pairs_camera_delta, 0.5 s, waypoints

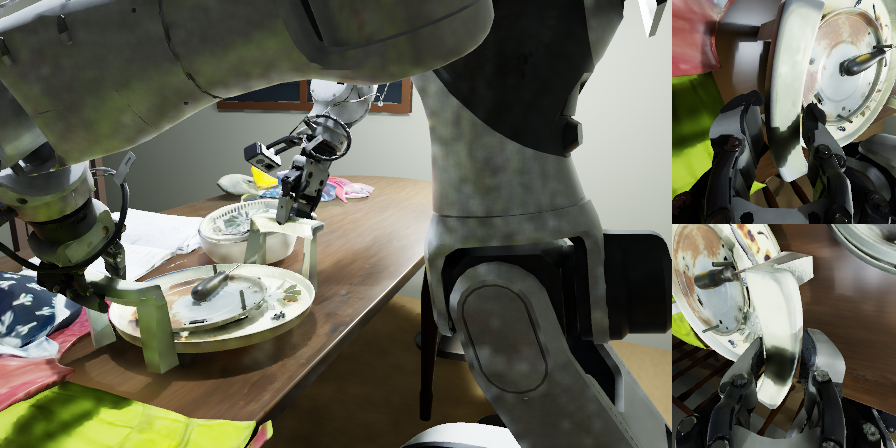R -84 -2 873, -40 91 -8, 45 27 85, 32. L -267 71 580, -4 66 75, 46 -66 60, 31. Camera 332, 0 -97 -25

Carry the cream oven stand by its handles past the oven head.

R: position x=+1 y=+1 z=+0 rotation rx=-0.2 ry=+0.1 rz=-0.3 grip=+23 | L: position x=+2 y=+1 z=+0 rotation rx=-0.2 ry=+0.0 rz=-0.8 grip=+24
